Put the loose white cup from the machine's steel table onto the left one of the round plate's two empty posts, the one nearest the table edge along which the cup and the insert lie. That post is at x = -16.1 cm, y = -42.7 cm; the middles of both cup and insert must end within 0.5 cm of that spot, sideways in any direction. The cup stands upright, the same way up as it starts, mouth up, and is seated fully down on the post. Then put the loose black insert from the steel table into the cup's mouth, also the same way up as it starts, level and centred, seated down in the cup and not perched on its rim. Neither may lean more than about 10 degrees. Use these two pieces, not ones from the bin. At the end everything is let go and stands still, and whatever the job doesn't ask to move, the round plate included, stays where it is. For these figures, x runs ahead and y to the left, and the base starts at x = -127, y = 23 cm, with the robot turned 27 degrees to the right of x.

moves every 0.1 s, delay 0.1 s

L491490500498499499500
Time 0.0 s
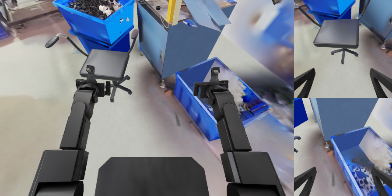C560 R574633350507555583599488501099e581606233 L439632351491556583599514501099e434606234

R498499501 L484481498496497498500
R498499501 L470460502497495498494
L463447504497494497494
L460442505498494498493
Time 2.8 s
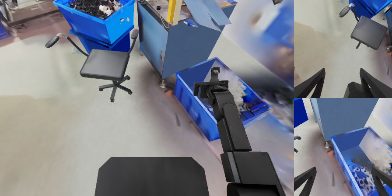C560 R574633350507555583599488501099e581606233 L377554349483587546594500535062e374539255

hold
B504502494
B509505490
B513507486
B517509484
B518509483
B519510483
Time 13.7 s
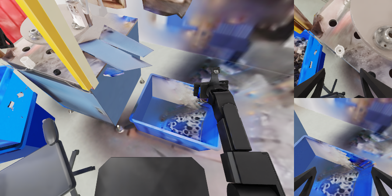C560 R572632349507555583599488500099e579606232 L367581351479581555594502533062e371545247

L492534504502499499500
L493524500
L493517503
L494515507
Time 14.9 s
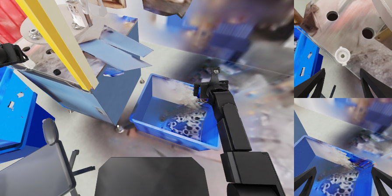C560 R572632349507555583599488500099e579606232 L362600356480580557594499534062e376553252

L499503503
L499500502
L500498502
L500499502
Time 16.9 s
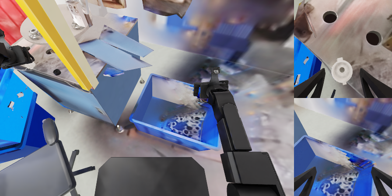C560 R572632349507555583599488500099e579606232 L360608363480579557594499534062e380555260

L497507503
L496507503
L498504502
L499503500
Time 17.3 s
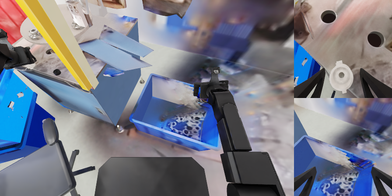C560 R572632349507555583599488500099e579606232 L359610365480579557594499534062e382556262

hold
hold
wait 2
L500500500500500500460
L500500500501500500460
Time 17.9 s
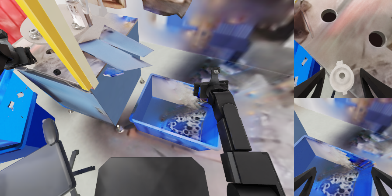C560 R572632349507555583599488500099e579606232 L359611365480580557594499534055e382556262

L500500500500500500471
L500500499500500500483
L500500499500500500483
L500500499500500500483
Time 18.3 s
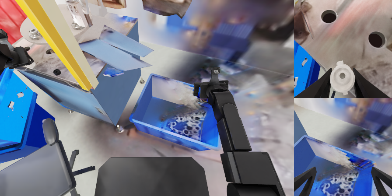C560 R572632349507555583599488500099e579606232 L359611365480579558594499534037e382556262

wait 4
L502485501501502500490
L504471501501504500490
L506451502502506501490
L503440501503507501490
L506430506505508500490
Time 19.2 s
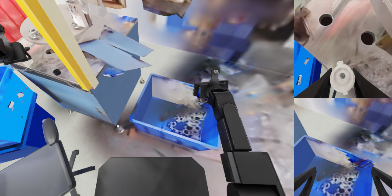C560 R572632349507555583599488500099e579606232 L362602364483581556596501528037e379553260

L508429507505508500490
L513437506505511500490
L517444505505515500490
L518459503504517500490
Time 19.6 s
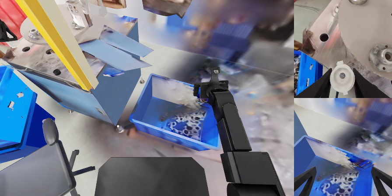C560 R572632349507555583599488500099e579606232 L367579365491579561599500514037e375545258

L517471503505517500490e498495499
L517483502504517500490e500499500
L517489503503516499490
L516495504502516499490
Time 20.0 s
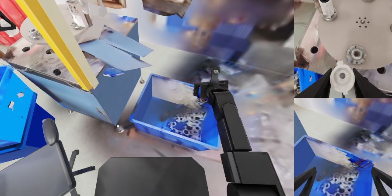C560 R572632349507555583599488500099e579606232 L376569366508576565599502486037e374542258

L515496506502514498490
L510502505500508498490
L507507507500504498490
L506507508500504499490
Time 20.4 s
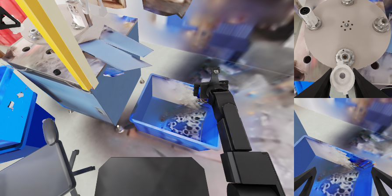C560 R572632349507555583599488500099e579606232 L381567368519574564595503468037e375541260

L505508509500503499490
L503507508500502499490
L502507506
L502506506499501500490
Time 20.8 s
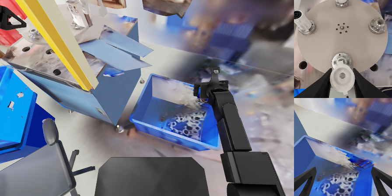C560 R572632349507555583599488500099e579606232 L384569370523574564593502464037e376541263

L504506506500503500490
L503506507
L500505504
L500503502
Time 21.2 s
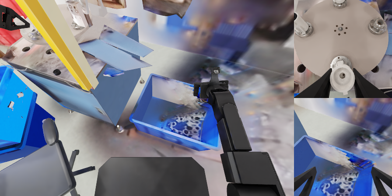C560 R572632349507555583599488500099e579606232 L385571372525573563592502461037e377541265

L499502501
L499502501
L499502501
L499502501
hold
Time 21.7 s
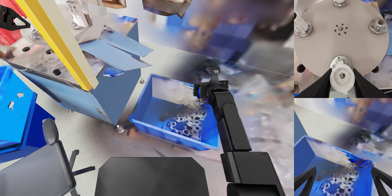C560 R572632349507555583599488500099e579606232 L385571372525574563592502461037e378541266

hold
hold
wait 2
L501502502
L501504504
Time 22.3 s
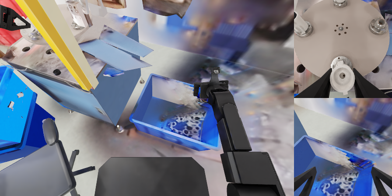C560 R572632349507555583599488500099e579606232 L385571373525574563592502461037e378541266

L502506505
L501506505
L500505504
L499503502
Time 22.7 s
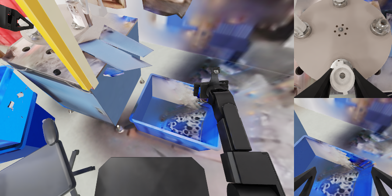C560 R572632349507555583599488500099e579606232 L386573375525574563592502461037e379542268

hold
hold
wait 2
L500502501
L500503502
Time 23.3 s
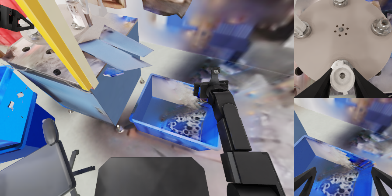C560 R572632349507555583599488500099e579606232 L385574375525574563592502461037e379542268

L501504503
L501505503
L501505502
L500505500
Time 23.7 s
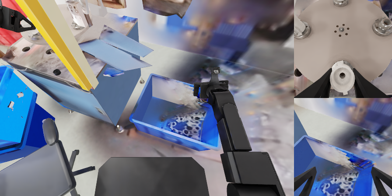C560 R572632349507555583599488500099e579606232 L386575376525573563592502461037e380542269

L500503500
L500503500
L501503499
L501502500
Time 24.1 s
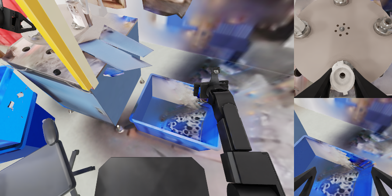C560 R572632349507555583599488500099e579606232 L385576376525573563592502462037e380542270

L501502499
L501502500
hold
L501501500500501500521
L500501499500501500521
L499501500500500500516
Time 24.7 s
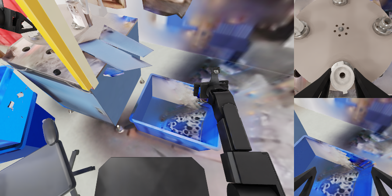C560 R572632349507555583599488500099e579606232 L386576376525573563592502461047e380542270

hold
hold
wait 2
L498488495
L496477490
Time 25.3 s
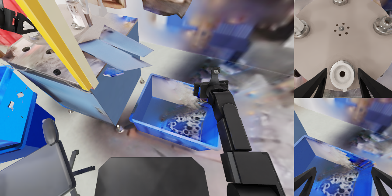C560 R572632349507555583599488500099e579606232 L385576376525574562592502461055e380542269

L501469481503496499500
L501469471504492500500
L508478468503496501500
L517484469504495500500
